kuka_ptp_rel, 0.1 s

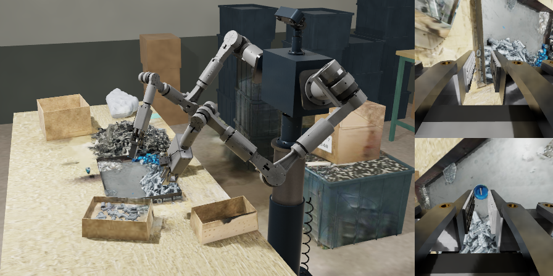R joints -53 93 98 -95 23 100 48, 593 -154 104, 39 29 -88, -36 -83 -43, 17. L joints 35 88 -85 -83 -51 96 -44, 547 177 132, 18 -57 -80, -8 -82 57, 19. Camera 942 1674 845, -32 -88 -34, -94 35 0

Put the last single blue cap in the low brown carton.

R: PTP_REL {A1 -0.61, A2 -0.70, A3 -1.13, A4 0.35, A5 2.73, A6 -3.24, A7 -5.28}
R: GRIP(13.0)
L: PTP_REL {A1 -2.45, A2 1.62, A3 -0.54, A4 4.79, A5 0.74, A6 -3.32, A7 3.13}
L: GRIP(20.9)
